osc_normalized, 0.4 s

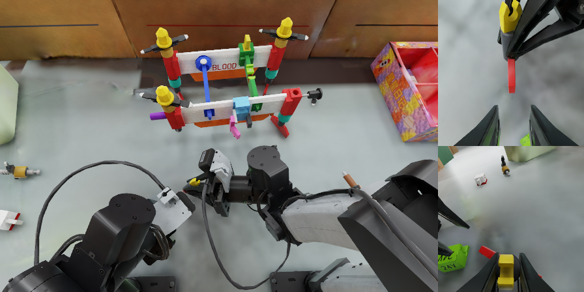R 211 65 72, 15 95 -29, 94 -22 -25, 19. L 156 118 87, 55 -22 -81, -70 -65 -29, 30. Camera 80 6 553, 43 -1 -90, -3 -100 0

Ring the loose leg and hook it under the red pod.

[0.000, 0.000, 0.000, 0.000, 0.000, 0.000, 1.00, 0.001, -0.003, 0.004, 0.004, -0.002, 0.000, 0.39]
